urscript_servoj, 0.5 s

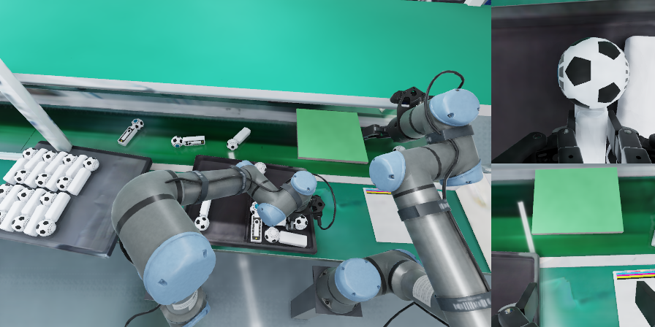R joints -72 -55 -111 -76 82 15, 382 -363 418, 48 1 -88, -1 -100 -1, 87. L joints -136 -98 -121 -50 90 43, 224 -122 73, 1 0 -100, -100 0 -1, 30. Camera -181 36 1039, 57 2 -82, 7 -100 2
servoj([-1.2617, -0.9585, -1.9459, -1.3194, 1.4303, 0.2704]) # right
rq_move(1) # right
servoj([-2.3804, -1.7116, -2.1112, -0.8809, 1.5782, 0.7465]) # left
rq_move(169) # left

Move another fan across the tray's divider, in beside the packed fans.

servoj([-2.3804, -1.7330, -2.1248, -0.8487, 1.5779, 0.7462]) # left
rq_move(255) # left
